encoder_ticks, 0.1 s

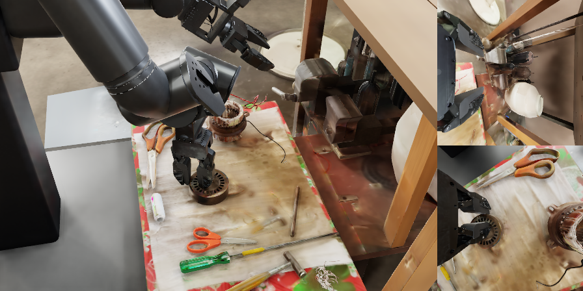R joints -30 -10 78 -74 -46 70 -17, 215 -19 18, 0 2 -100, 88 -47 0, 23. L joints 10 11 -3 -101 7 29 -4, 478 232 183, 81 -11 -58, -14 -99 -1, 82. Camera 102 -855 923, 15 72 -68, 98 -20 0
1704,1935,2937,1203,1529,2845,1859,23,2161,2177,2011,902,2131,2382,2000,82

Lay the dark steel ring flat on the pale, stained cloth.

1705,1934,2937,1201,1529,2845,1857,0,2161,2177,2011,902,2131,2382,2000,82
